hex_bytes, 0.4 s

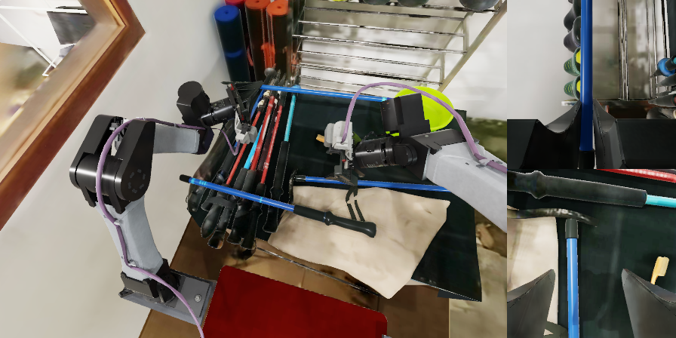R 120 553 273, -80 55 22, 16 -16 97, 66. L -46 484 482, 95 0 31, -1 100 1, 10. Camera 644, -12 89 44, 99 13 0

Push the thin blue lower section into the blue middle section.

8047FC7F57F68027F93DC8027F5803800800800FFF
